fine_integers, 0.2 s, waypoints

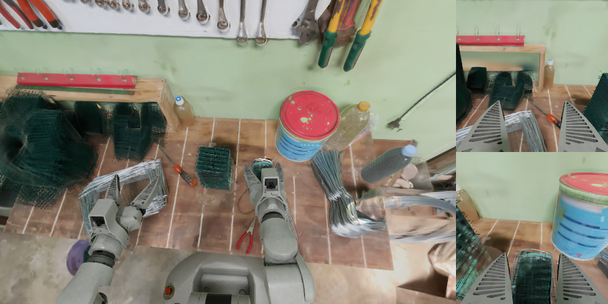R 585 -142 108, 78 5 -62, 7 -100 0, 97. L 514 241 181, 90 3 -44, 2 -100 -1, 119. Base. Camera 322 -85 857, 39 7 -92, 4 -100 -6
58537,-14169,10768,-27992,-964,-13535,9699,51408,24128,18149,-26428,-200,-16506,11853,0,0,0

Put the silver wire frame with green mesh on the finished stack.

58537,-14169,12768,-27999,-837,-13528,9865,51399,24129,18177,-26423,-200,-16513,11853,-10,0,0
